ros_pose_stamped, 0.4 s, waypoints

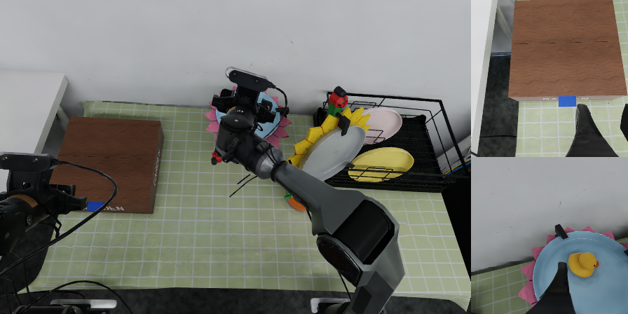R 474 -80 319, 83 -18 -53, -25 -96 -7, 66. L 236 297 300, 58 1 -81, -4 -100 -4, 29. Camera 5 -2 893, 47 -7 -88, -1 -100 8
right_pose: {position: {x: 0.4739, y: -0.0801, z: 0.3187}, orientation: {x: 0.865, y: -0.130, z: 0.484, w: 0.029}}
right_gripper: {position: 0.0657}
left_pose: {position: {x: 0.2362, y: 0.2973, z: 0.3005}, orientation: {x: -0.952, y: 0.024, z: -0.304, w: 0.012}}
left_gripper: {position: 0.0289}

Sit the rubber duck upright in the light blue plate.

right_pose: {position: {x: 0.4533, y: -0.0731, z: 0.3328}, orientation: {x: 0.870, y: -0.124, z: 0.477, w: 0.013}}
right_gripper: {position: 0.0661}
left_pose: {position: {x: 0.2362, y: 0.2972, z: 0.3003}, orientation: {x: -0.952, y: 0.023, z: -0.305, w: 0.012}}
left_gripper: {position: 0.0298}
